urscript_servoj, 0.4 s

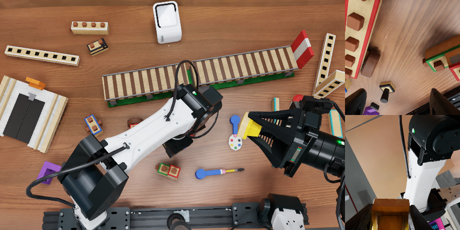R joints -8 45 78 -62 -71 90, 151 -106 455, 45 88 -15, -47 9 -88, 30. L joints -49 107 84 -82 -9 6, 205 45 127, -5 29 -96, -85 -52 -11, 57. Camera 22 33 910, 31 -2 -95, -3 -100 1
servoj([-0.1447, 0.7935, 1.3612, -1.0838, -1.2395, 1.5639]) # right
rq_move(180) # right
servoj([-0.8561, 1.8728, 1.4645, -1.4346, -0.1585, 0.0982]) # left
rq_move(115) # left

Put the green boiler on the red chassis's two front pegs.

servoj([-0.1415, 0.7983, 1.3461, -1.0632, -1.2417, 1.5686]) # right
rq_move(255) # right
servoj([-1.0558, 1.9914, 1.5430, -1.4948, -0.2273, 0.2646]) # left
rq_move(113) # left
